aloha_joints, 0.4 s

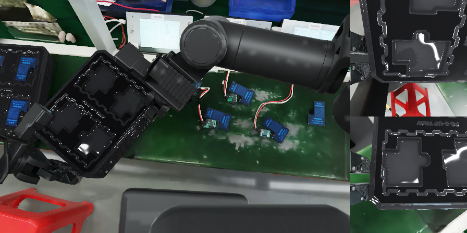R joints -79 -7 94 -81 -127 62 -41, 335 122 108, -4 22 -97, 82 -54 -16, 16. L joints -90 105 -116 -132 72 58 -27, 153 304 103, -12 -52 -85, -48 -72 50, 16. Camera 148 54 844, 23 2 -97, 8 -100 0
[-1.573, 1.830, -2.031, -2.300, 1.259, 1.016, -0.479, 0.15, -1.387, -0.119, 1.632, -1.419, -2.219, 1.084, -0.724, 0.15]

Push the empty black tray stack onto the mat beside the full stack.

[-1.594, 1.840, -2.034, -2.310, 1.327, 1.010, -0.401, 0.15, -1.412, -0.077, 1.624, -1.382, -2.146, 1.093, -0.679, 0.15]
